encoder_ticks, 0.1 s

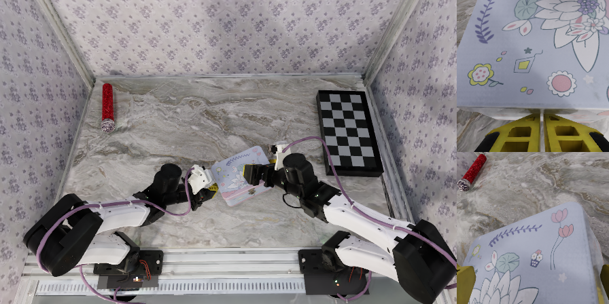R joints 38 60 24 8 -3 29, 259 -91 131, 66 58 -48, 39 -81 -44, 93. L joints -40 75 16 30 26 12, 210 48 76, 35 -82 -45, -91 -41 3, 0. Camera -175 0 952, 51 1 -86, 0 -100 -1
2482,2735,2323,2139,2019,2379,93,1593,2899,2227,2385,2339,2179,0

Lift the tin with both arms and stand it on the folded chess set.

2434,2704,2325,2117,1926,2354,92,1575,2903,2301,2422,2325,2159,1
